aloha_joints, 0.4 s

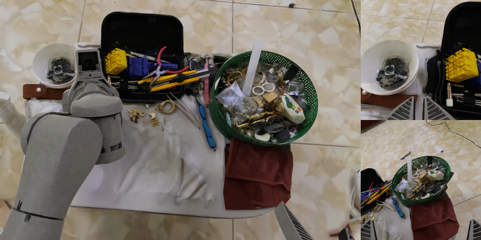R joints -99 11 28 -168 62 -66 -29, 349 -279 236, 78 -2 -63, -32 -87 -37, 119. L joints 22 -10 15 -71 -30 59 48, 679 94 73, 57 16 -81, 11 -99 -12, 10. Camera 299 -19 849, 35 -10 -93, -8 -99 7
[0.393, -0.171, 0.262, -1.236, -0.524, 1.028, 0.834, 0.09, -1.726, 0.187, 0.496, -2.927, 1.087, -1.159, -0.504, 0.99]

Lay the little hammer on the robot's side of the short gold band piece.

[0.401, -0.151, 0.270, -1.239, -0.541, 1.032, 0.740, 0.10, -1.726, 0.187, 0.496, -2.927, 1.087, -1.159, -0.504, 0.99]
